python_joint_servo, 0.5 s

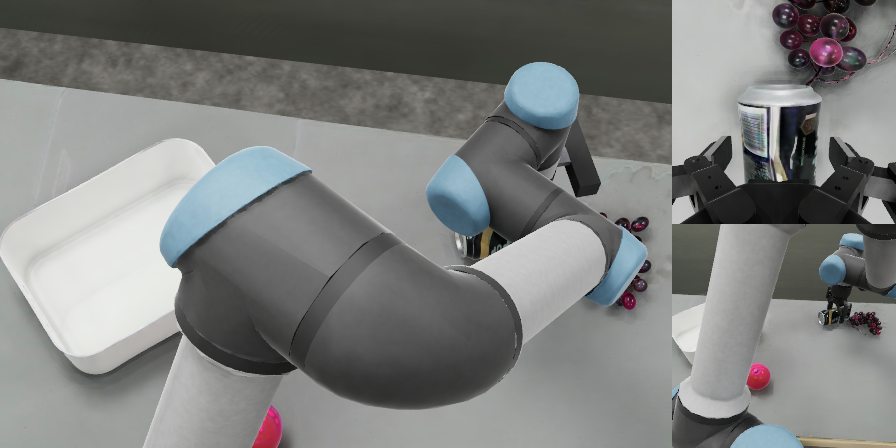R joints -227 -60 102 -132 -90 38, 510 -357 37, 0 0 -100, -100 -8 0, 85. Camera -117 -64 1230, 48 -6 -87, -12 -99 0
arm.servo_j([-3.969, -1.042, 1.773, -2.305, -1.571, 0.662])
arm.gripper.move(0.085)

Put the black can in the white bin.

arm.servo_j([-3.965, -1.058, 1.774, -2.289, -1.574, 0.668])
arm.gripper.move(0.022)
